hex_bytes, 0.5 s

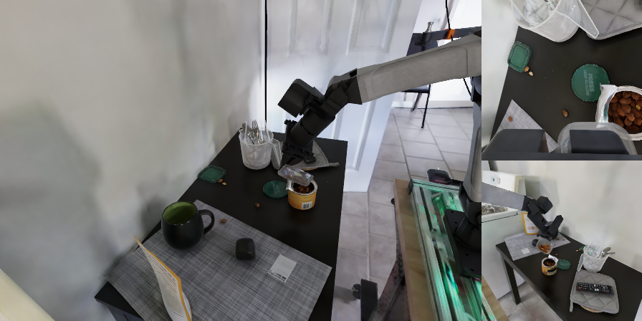R 90 396 566, -36 82 44, 90 43 -7, 1. Camera 555, -3 55 84, 100 5 0

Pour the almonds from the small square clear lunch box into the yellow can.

81D8207FE86D72987BFFF
